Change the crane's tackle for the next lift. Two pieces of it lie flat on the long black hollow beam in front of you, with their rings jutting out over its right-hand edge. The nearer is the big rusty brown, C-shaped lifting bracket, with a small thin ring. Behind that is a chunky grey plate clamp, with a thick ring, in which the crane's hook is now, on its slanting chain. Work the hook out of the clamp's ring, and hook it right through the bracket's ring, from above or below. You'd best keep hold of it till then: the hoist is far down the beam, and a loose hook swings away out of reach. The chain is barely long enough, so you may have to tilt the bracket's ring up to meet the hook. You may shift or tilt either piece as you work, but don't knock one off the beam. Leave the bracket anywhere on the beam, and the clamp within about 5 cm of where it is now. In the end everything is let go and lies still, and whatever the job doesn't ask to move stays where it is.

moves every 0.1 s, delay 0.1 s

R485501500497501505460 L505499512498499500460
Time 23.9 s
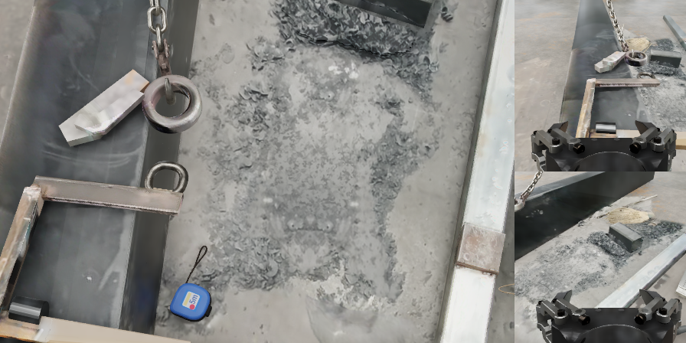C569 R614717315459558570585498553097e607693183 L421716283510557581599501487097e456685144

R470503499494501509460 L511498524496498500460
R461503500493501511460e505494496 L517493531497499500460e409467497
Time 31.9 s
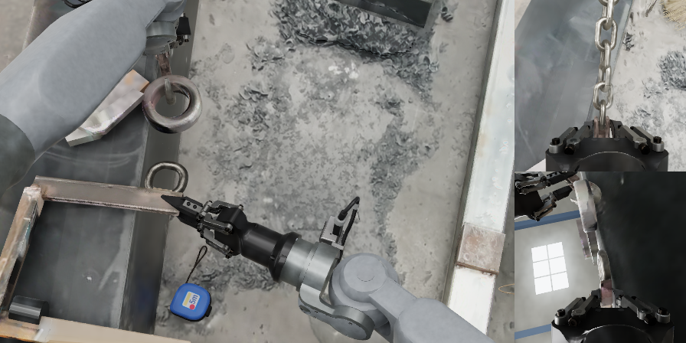C569 R467741335411507545498598479015e597711240 L464740394494594533598500519023e432640292

R500501500500500500486 L500500500500500500478
R501498500502500500490 L503500499503504501490
R501494500503500499490 L506500498506507501490
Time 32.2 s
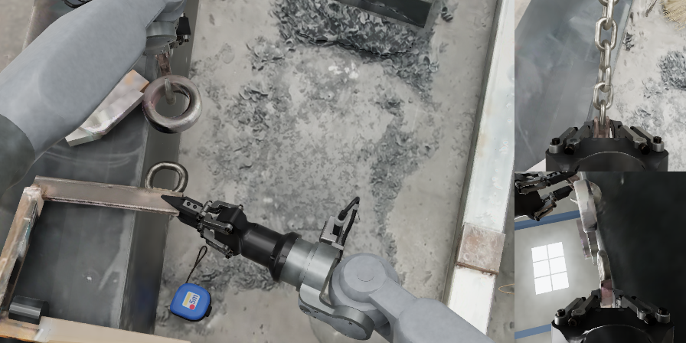C569 R467741335411507545498598479015e597711240 L464740394494594534598500518023e431640292

R501492499504500499490 L510497497509511501490
R501489499505500500490 L513495497512514501490
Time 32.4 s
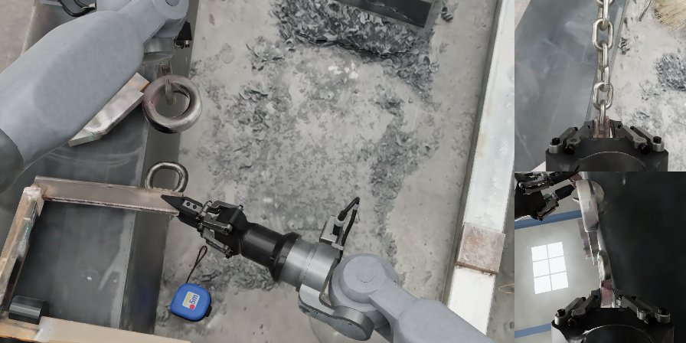C569 R467741335411508545499598481015e597711240 L465740394495592539599500513023e427640290

R501487500506500501490 L516494496513515500490
R501485500506500501490 L517493495512516500490e479489490
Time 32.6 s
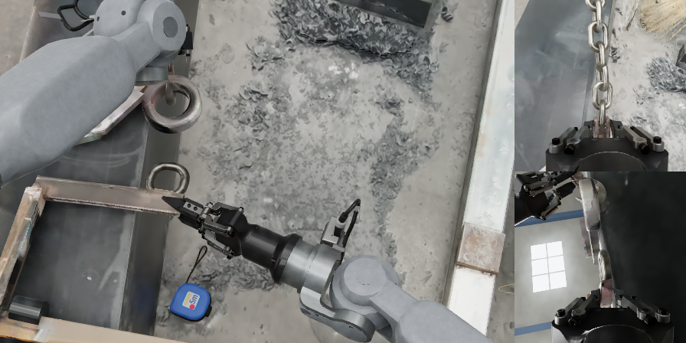C569 R467740334411507545500599484016e598710240 L466739394498587549600500503023e422638288

R500483501506500501490 L518493494512516499490e480491489
R500481501506500502490 L517493493512516498490
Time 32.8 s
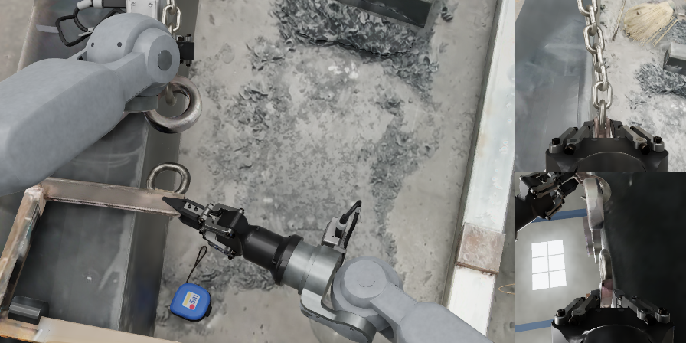C569 R467740334411507545501599487016e599710240 L469738394504582557600501492023e417637286

R500479501506500502490 L516494492512515497490
R500479501506500502490 L515495491512515497490
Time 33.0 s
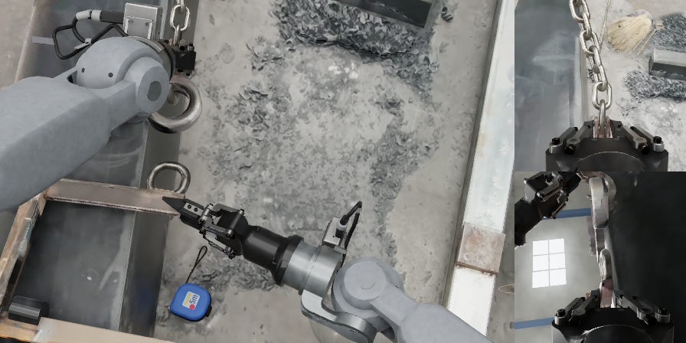C569 R468739333411506545502599490016e599710240 L471737393512576564598501481023e413636283

R500478501507500502490 L512502493506509498490
R500479501507501502490 L507510495501503499490
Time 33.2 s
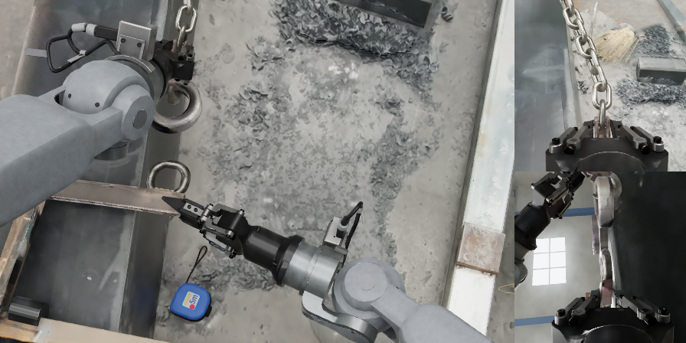C569 R468737333411505545502600493016e600710240 L473736393518571568596501473023e410637281

R500479501506501502490 L506512497
R500479501506500503490 L505513497
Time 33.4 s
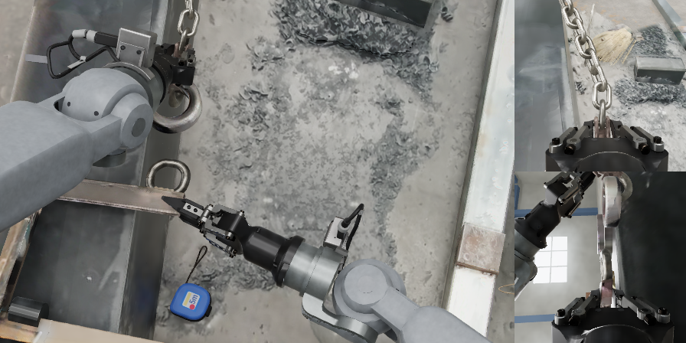C569 R468736333411504546503600496016e600709240 L473738392520570569596501472023e409638281

R500479501506500503490 L505513497
R500479501505500502490 L506512497e502512499
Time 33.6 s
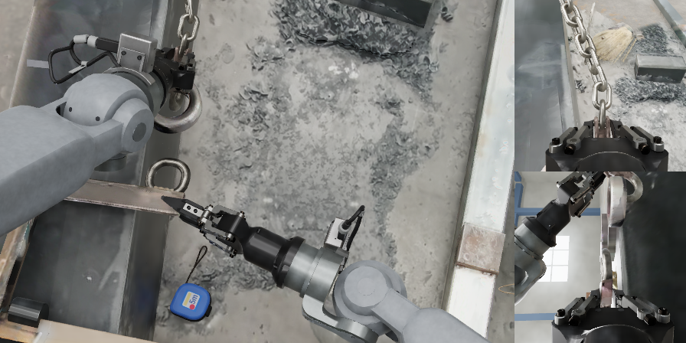C569 R468734332411503546503600499016e601709239 L473740392519570569596501472023e410639281

R500480501505500502490 L506511496e501511499
R500481502505500503490 L505509495
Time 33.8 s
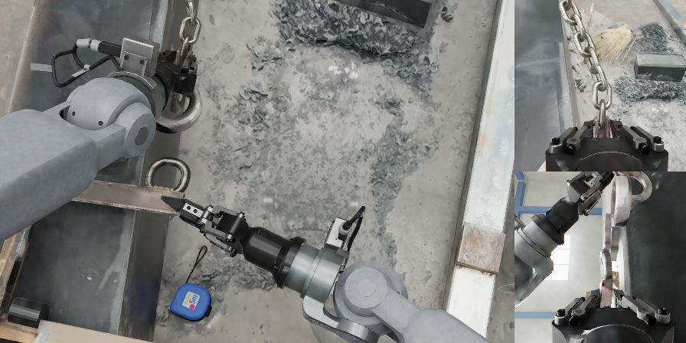C569 R468733332411503545504600501016e601709239 L474742392520570569596501471023e410641281

R500482502504500503490 L504508496
R500483502503500503490 L505507496
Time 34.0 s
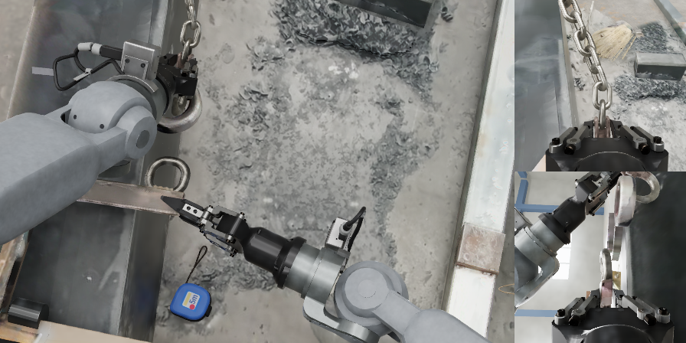C569 R468732332411502545504600503016e602709239 L474743392520570569596501472023e410642280

R500482502504501503490 L506508496
R500482502504501503490 L507509495
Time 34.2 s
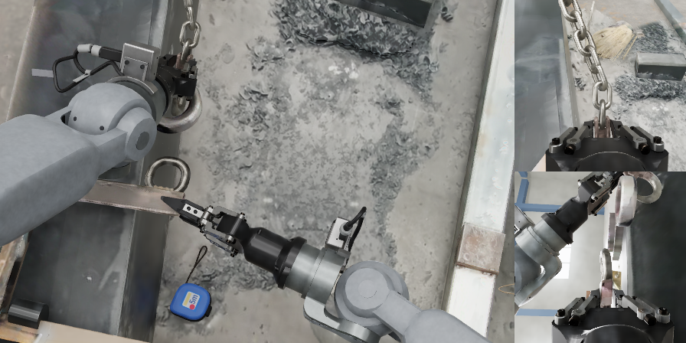C569 R468732332411502545504600504016e602709239 L473744392519570569596501472023e410643280

R500483503503500503490 L506509494
R500483503503500503490 L505507494
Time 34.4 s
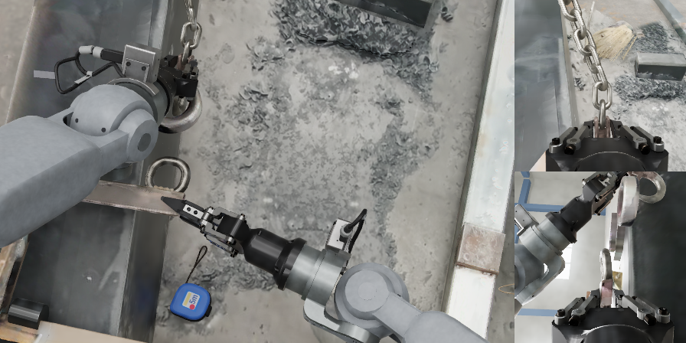C569 R468732331411501546504600505016e602709239 L474745392520570569596501472023e411643280

R499483503503500503490 L505506495
R499483503502500503490 L505506495
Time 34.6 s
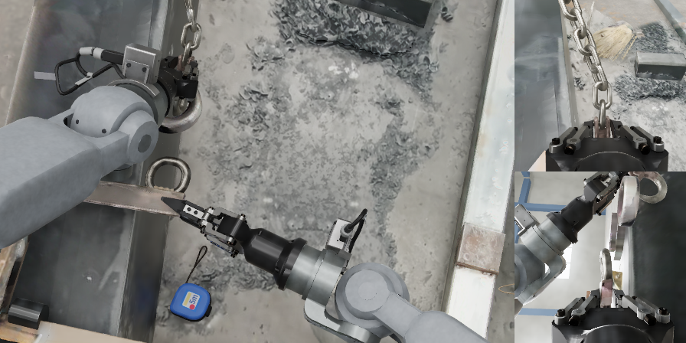C569 R468732331411501545504600505016e602709239 L474745392520569569596501472023e411643280

R499484503502500503490 L505506495
R499484503502500503490 L505506495
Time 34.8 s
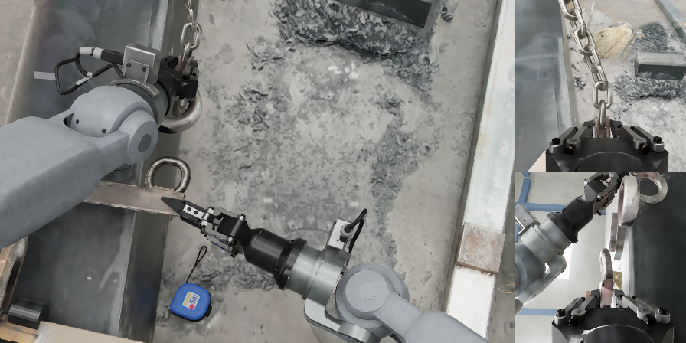C569 R468731331411501545504600505016e602709239 L474745392520569569596501472023e411643281

R499485504502501503490 L505506495
R500489503 L505505494
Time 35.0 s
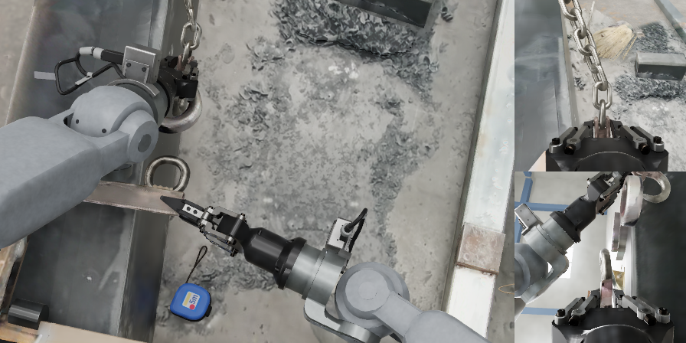C569 R468730331411500545503600506016e602709239 L474745392520569569596501472023e411643281

R501493503 L506505494
R501496503 L505505494
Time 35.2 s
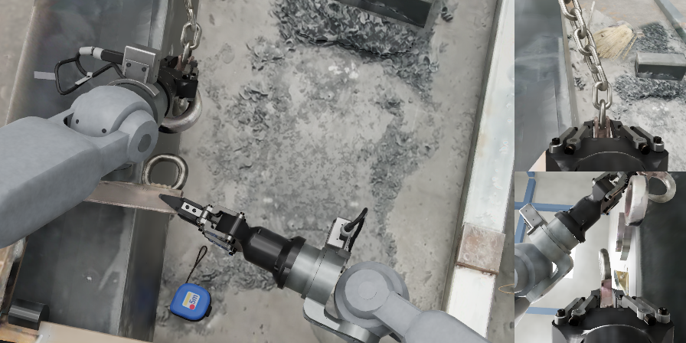C569 R468729331411499545502600507016e602709239 L474745392520569569596501472023e411644281

R501497503 L505505494
R501498503 L505505494
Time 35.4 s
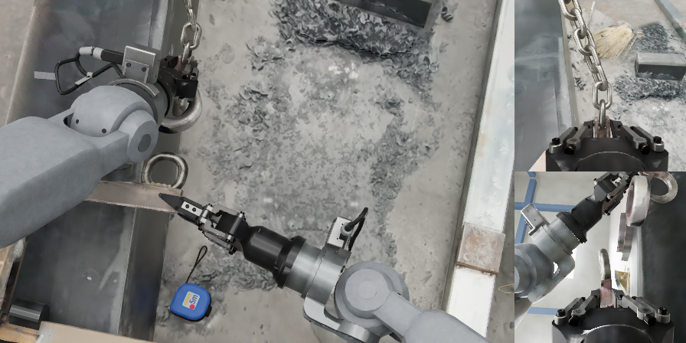C569 R468728331411498545501600507016e602709239 L474745392520569569596501472023e411644281

R501499502 L505505494
L505505494
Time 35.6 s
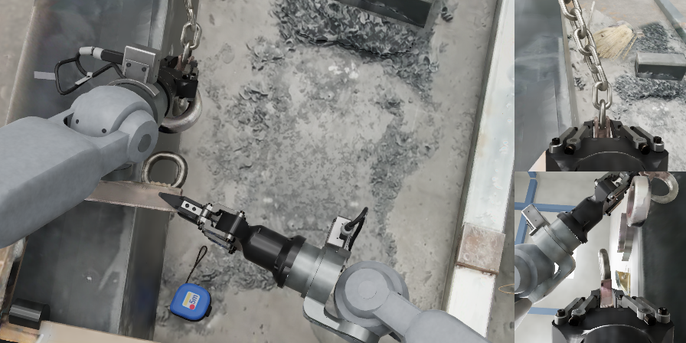C569 R468728332411498545501600507016e602709239 L474745392520569569596501472023e411644281

L506505494
L506505494
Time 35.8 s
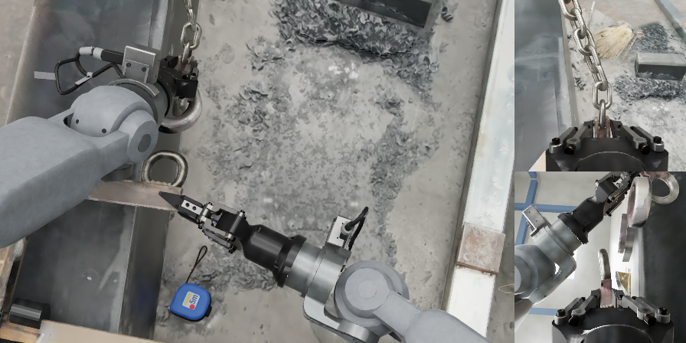C569 R468728332411498546501600507016e602709239 L474745392520569569596501472023e411644281

L505505494
L508504509
L511502524
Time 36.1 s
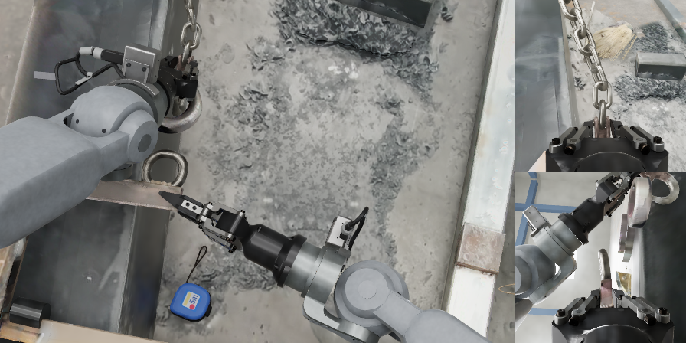C569 R468727332411498546501600507016e602709239 L474745392520570569596501472023e412644281

L511498527
L518490517
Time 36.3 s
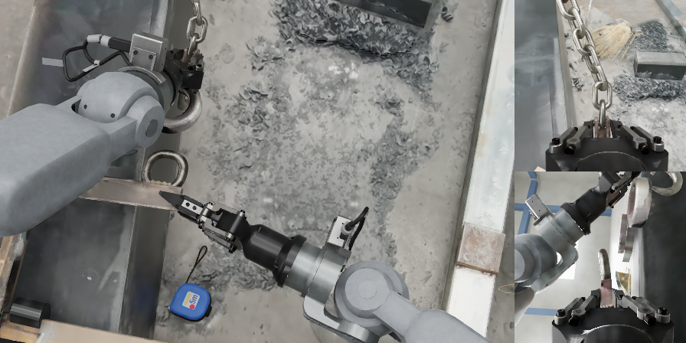C569 R468728332411498546501600507016e602709239 L476746397520571568596501471023e415644283

L528486507
L538484492e504502502
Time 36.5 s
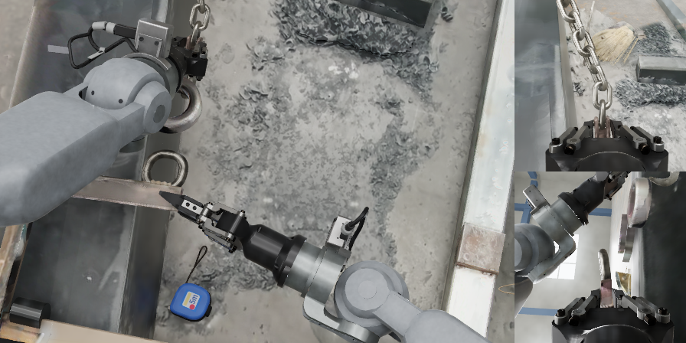C569 R468728332411498546501600507016e602709239 L478744400519570569596502472023e418645285

L539482481e497501498
L525489484
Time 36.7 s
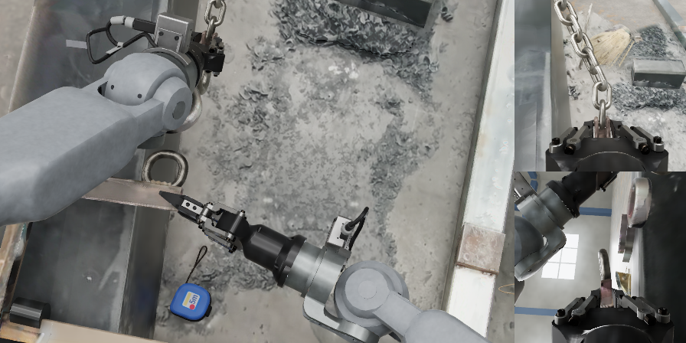C569 R468728332411498546501600507016e602709239 L484741399518570569596502472023e419645286

L519490480
L517484475
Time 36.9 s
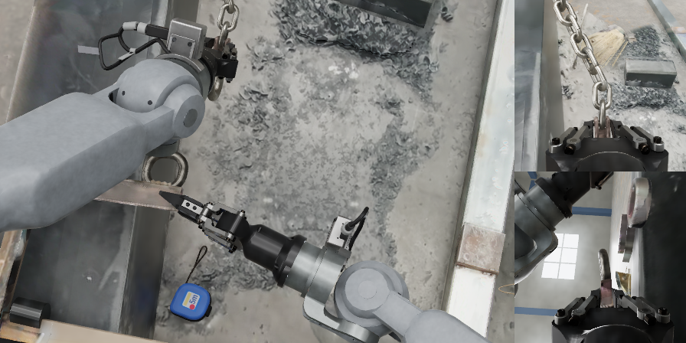C569 R468728332411498546501600507016e602709239 L488739395519571568596501472023e418645285

L517485481
L518484478
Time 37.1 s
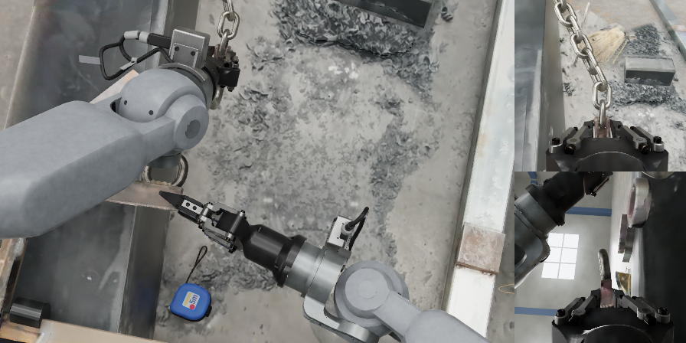C569 R468728332411498546501600507016e602709239 L489737391518571568596502472023e416643284

L512483471
L511487478e488502491
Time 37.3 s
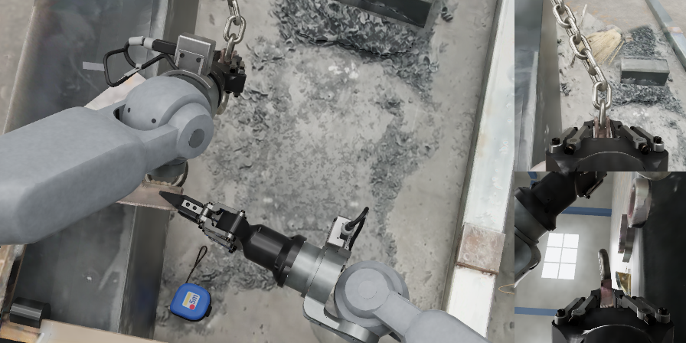C569 R468728332411498546501600507016e602709239 L490734387518570569596502473023e414642283

L511489475499502498490e486505489
L504489468
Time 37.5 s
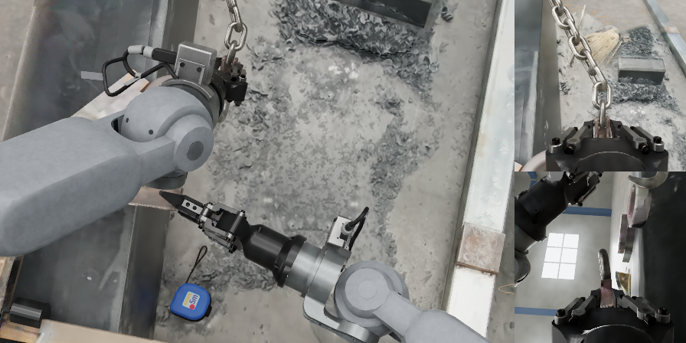C569 R468728332411498546501600507016e602709239 L491732383519570569596501472023e410642280

L503493474
L503495474
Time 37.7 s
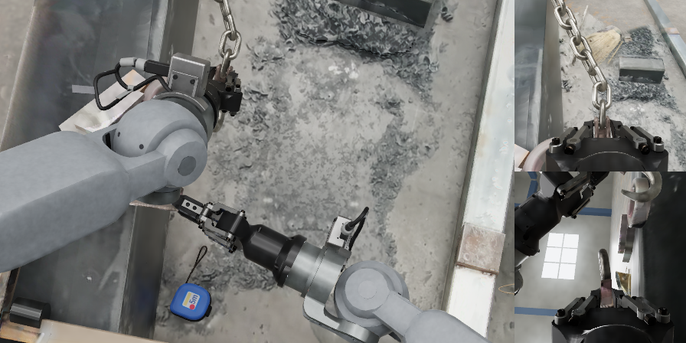C569 R468728332411498546501600507016e602709239 L489730378518570569596501473023e407642278

L495494469
L494497476
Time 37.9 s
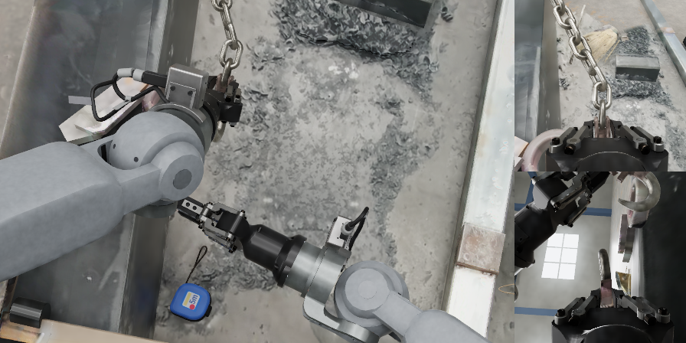C569 R468728332411498546501600507016e602709239 L488729373519570568596501473023e404642275

L494500477e485504484
L491501476e482505480
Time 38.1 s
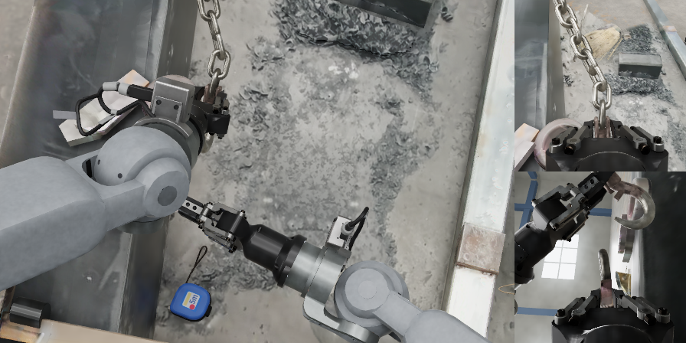C569 R468728332411498546501600507016e602709239 L485728369519570569596501473023e400641272

L488503478
L496504479
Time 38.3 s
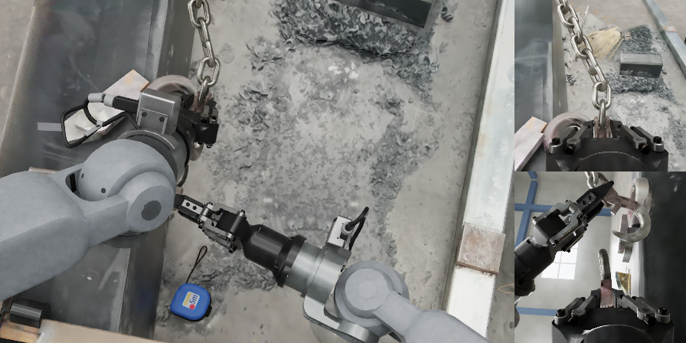C569 R468728332411498546501600507016e602709239 L481728366519570569596501473023e396642268

L500504479
L500506480
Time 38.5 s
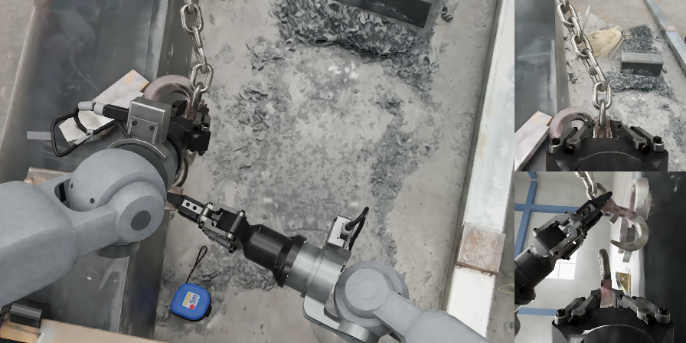C569 R468728332411498546501600507016e602709239 L479728364519570569596501473023e394642266

L503506485
L503506486
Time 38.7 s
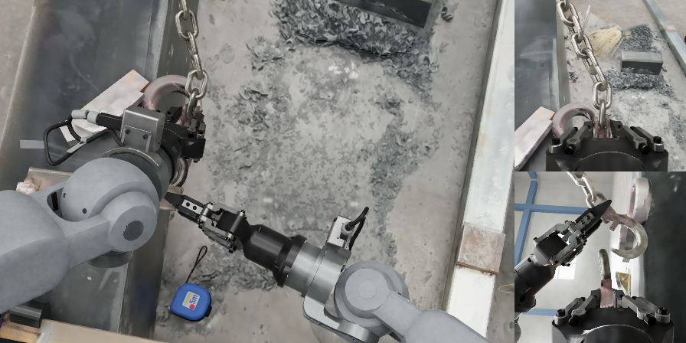C569 R468728332411498546501600507016e602709239 L478728361519570569596501473023e393641264

L502506486
L502507486
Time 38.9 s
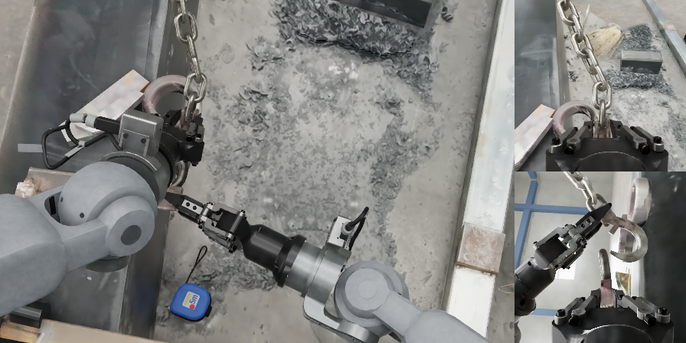C569 R468728332411498546501600507016e602709239 L477728360519569569596501473023e392641263

L503507486
L503507486
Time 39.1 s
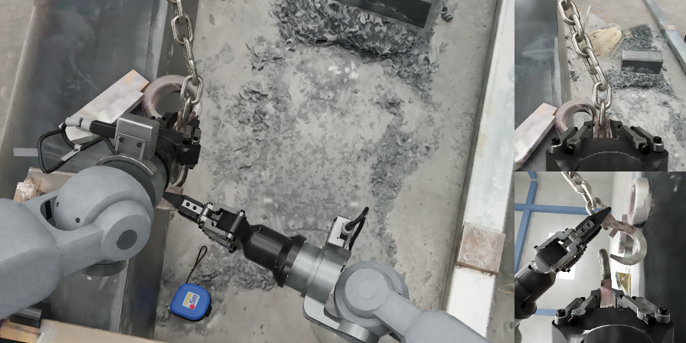C569 R468728332411498546501600507016e602709239 L476728359519569570596501473023e391641262

L503508486
L504508486
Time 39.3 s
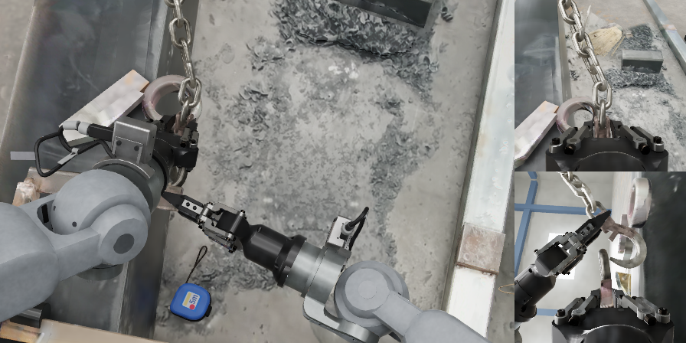C569 R468728332411498546501600507016e602709239 L476728359519569570596501473023e391641261

L504508487498502500490e498506495
L505508489498502500490e499506496
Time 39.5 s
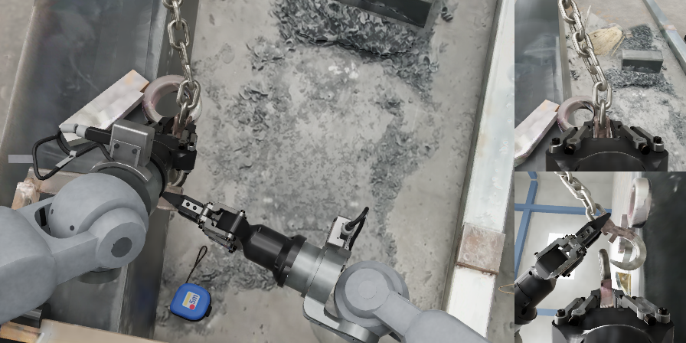C569 R468728332411498546501600507016e602709239 L475728358519569570596501473023e390641260

L506507490497502500490
L507506491497502500490
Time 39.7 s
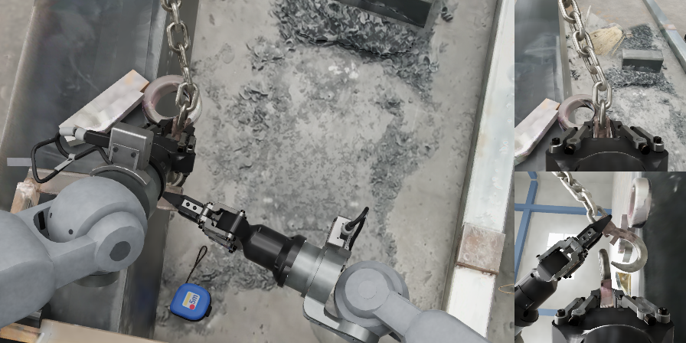C569 R468728332411498546501600507016e602709239 L475728357519569570596501472023e390642260

L507506491497501499490
L507506491
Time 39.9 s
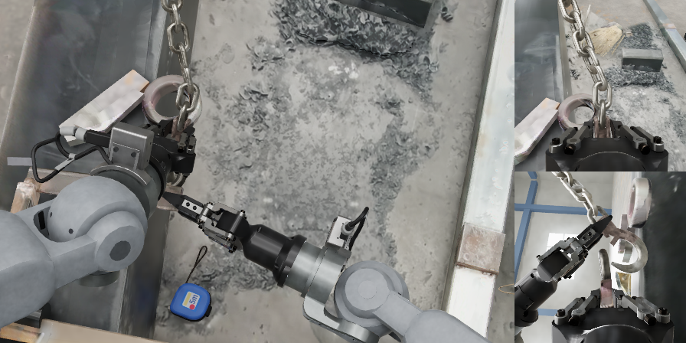C569 R468728332411498546501600507016e602709239 L475728357519569570596501473023e390642260

L507505492
L507506492
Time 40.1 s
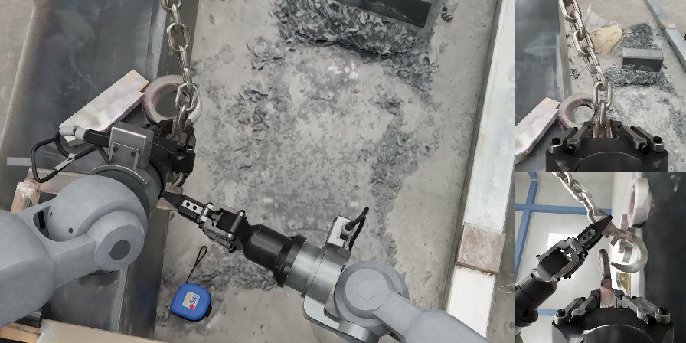C569 R468728332411498546501600507016e602709239 L475728357519569569596501473023e390642260

L507506492
R500501500 L505506495
R500502501 L503506499
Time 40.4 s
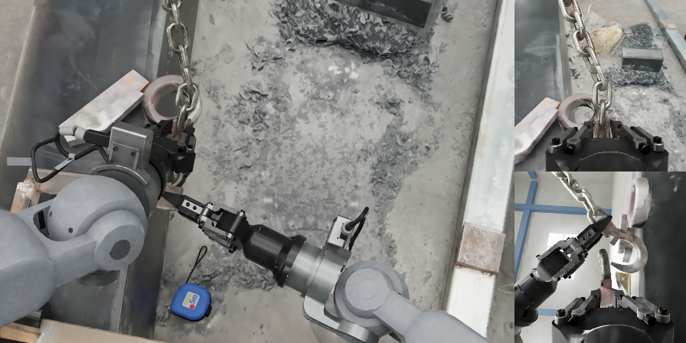C569 R468728332411498546501600507016e602709239 L475728357519569569596501473023e390642260

R500506502496499500490 L503505499
R500509503494499500490 L505504496
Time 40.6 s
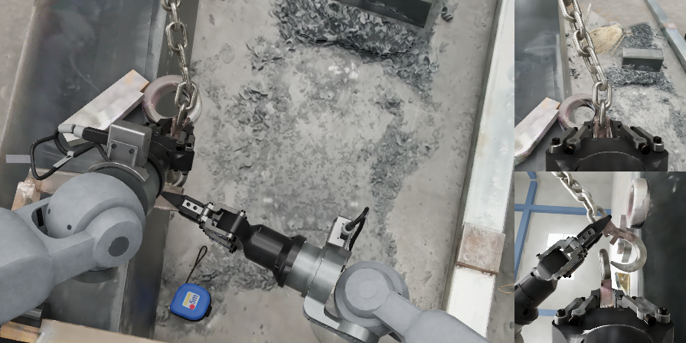C569 R468729332411498546501600506016e602709239 L474729358519570569596501473023e390642260

R499511503493499501490 L507504494
R498513502492500501490 L507504494
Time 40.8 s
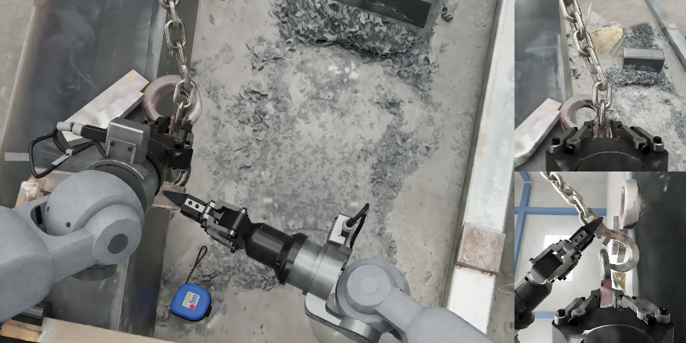C569 R469731333411500546501600501016e602709240 L474729359519570569596501473023e390642260

R498514501492500501490 L505506495498500500490
R498514501492499501490 L504507496498498500490
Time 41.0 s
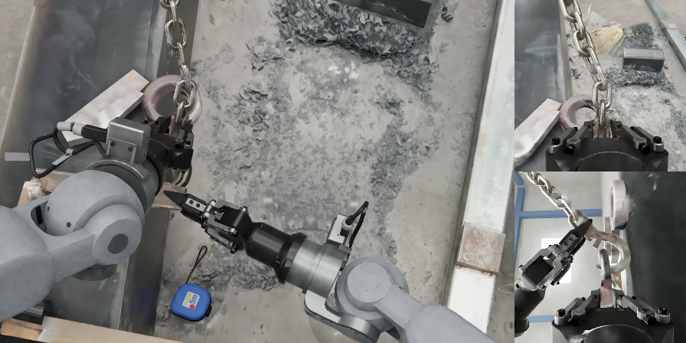C569 R469733334411502546500600495016e601709240 L474729359519570569596501473023e390642260

R499515500492499501490 L499510499497492500490
R498513499493499500490 L496513500496488499490
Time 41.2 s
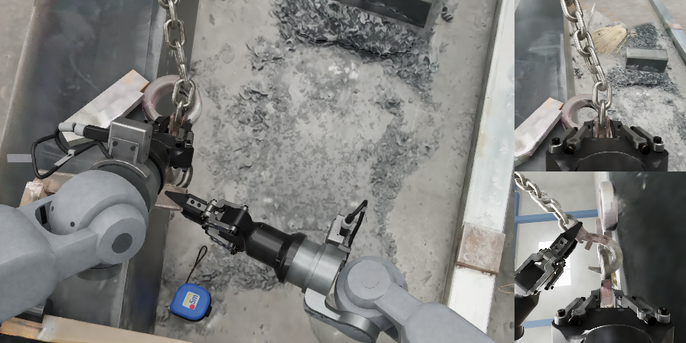C569 R469736334411504546499599490016e600710240 L473729359515570570597501477023e391643261

R498508498496499500490 L500511498497492499490
R498506498497499500490 L501511498497494500490
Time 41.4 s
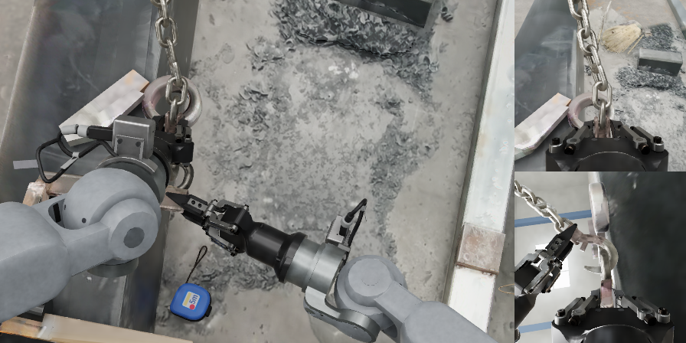C569 R469738335411505546499599486016e599710240 L472731360510571570599501486023e393645263

R498507498497499500490 L500511498496493500490
R498507498497499500490 L500510498497493499490e507513505
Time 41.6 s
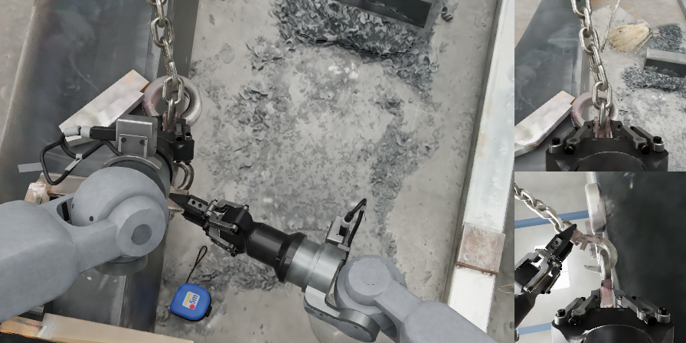C569 R469739335411506546498599484016e599710240 L470732361506571570600501491023e394646264

R498506497497499500490 L501509497497495499490e506512503
R498505497 L503508497497497500490
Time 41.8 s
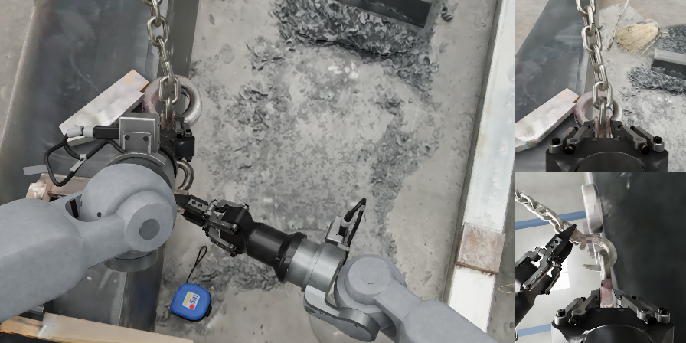C569 R469740335411506546498598482016e599710240 L469733362502572569600500497023e395648265

R498505497498499500490 L503508497498497500490
R499507497497499500490 L502509497498496499490
